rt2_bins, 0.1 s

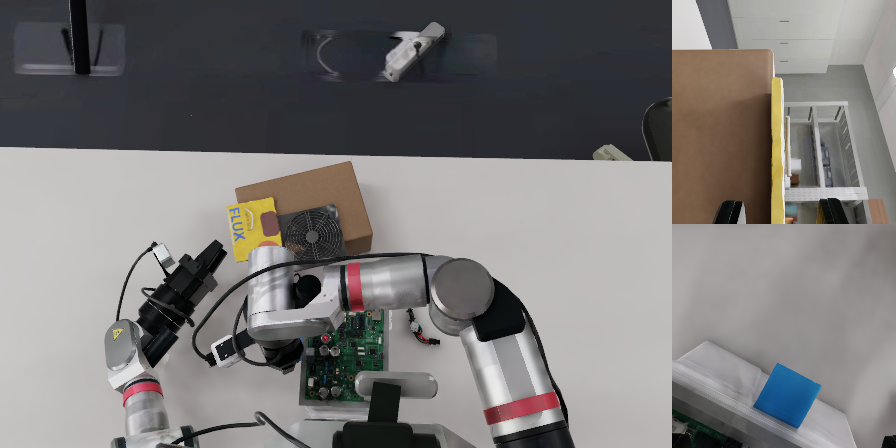R 241 155 216, -10 7 -99, 88 48 -5, 88. L 437 299 116, 82 -57 0, 0 0 100, 33. Camera 59 33 1261, 36 2 -93, 4 -100 -1

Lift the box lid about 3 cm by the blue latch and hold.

0 129 129 127 123 122 129 0 128 128 128 128 128 128 163
